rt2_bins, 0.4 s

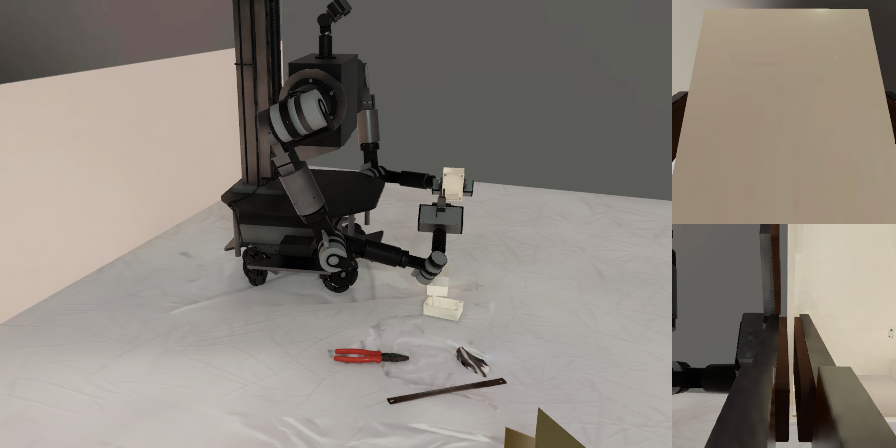R 466 14 321, 0 89 46, 100 0 0, 2. L 499 22 360, 0 -89 45, -100 0 0, 74. Base. Camera 485 -2043 947, -17 92 -34, 98 18 0

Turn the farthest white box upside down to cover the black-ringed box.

0 128 128 128 128 128 128 255 128 127 130 128 128 128 12 128 128 128
